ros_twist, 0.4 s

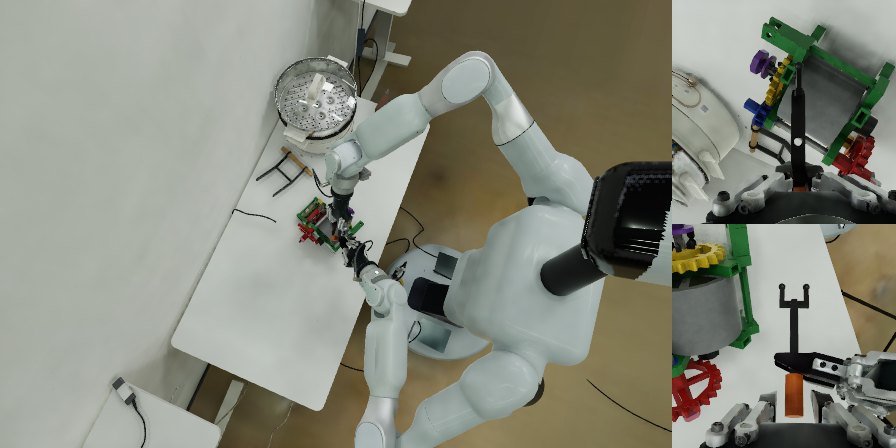R 475 6 210, -13 57 -81, -81 42 42, 32. L 463 -4 178, 66 -47 -59, 16 85 -50, 12. Camera 390 213 1336, 9 -21 -97, -93 -37 0

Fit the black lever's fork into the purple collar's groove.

right_twist: {linear: {x: 0.006, y: -0.031, z: 0.048}, angular: {x: 0.00, y: 0.00, z: 0.00}}
right_gripper: {position: 0.032}
left_twist: {linear: {x: 0.000, y: 0.000, z: 0.000}, angular: {x: 0.00, y: 0.00, z: 0.00}}
left_gripper: {position: 0.000}
